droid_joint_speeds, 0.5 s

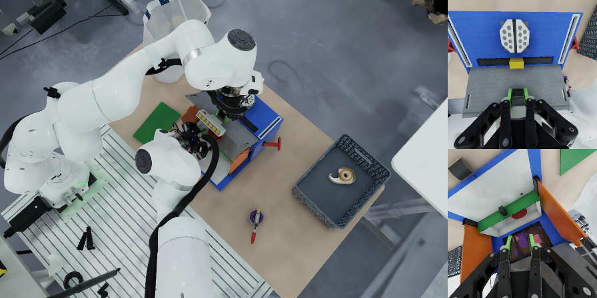R joints 29 6 21 -122 -57 141 -63, 473 38 146, 62 2 -78, 32 90 28, 36. L joints -43 37 20 -47 -17 75 -29, 546 13 258, -18 1 -98, -3 -100 0, 27. Camera 255 -259 1183, 21 20 -96, 68 -73 0

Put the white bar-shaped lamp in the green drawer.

[0.03, -0.35, 0.03, -0.16, 0.28, -0.03, 0.47, 0.55, 0.00, 0.00, 0.00, 0.00, 0.00, 0.00, 0.00, 1.00]
